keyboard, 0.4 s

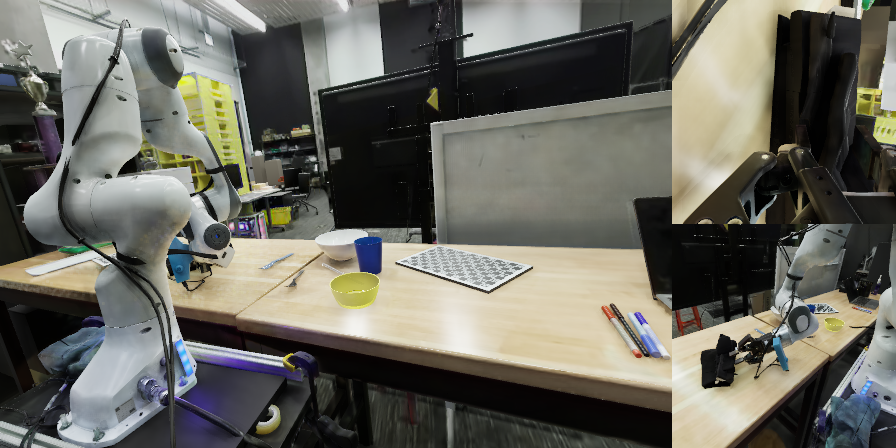R -529 304 1078, -58 35 74, -22 -94 27, 39. Camera 358, -3 22 97, 99 12 0

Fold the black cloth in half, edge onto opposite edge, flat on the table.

> a1 r3 w1 k2 l1 x1
